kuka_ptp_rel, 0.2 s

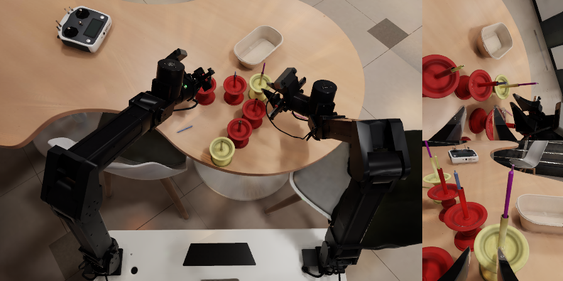R joints 3 115 57 38 -42 -15, 493 -161 103, 65 71 -27, 74 -67 -1, 26. L joints -29 104 77 -3 9 -49, 474 33 180, 67 -52 -53, 1 -71 70, 28. Camera -43 12 902, 41 1 -91, -1 -100 -1

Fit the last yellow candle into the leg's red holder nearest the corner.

R: PTP_REL {A1 -0.65, A2 -2.64, A3 -3.47, A4 0.20, A5 -1.14, A6 -0.49}
R: GRIP(27.9)
L: PTP_REL {A1 1.27, A2 -0.58, A3 -0.23, A4 -1.78, A5 0.46, A6 -3.14}
L: GRIP(27.8)
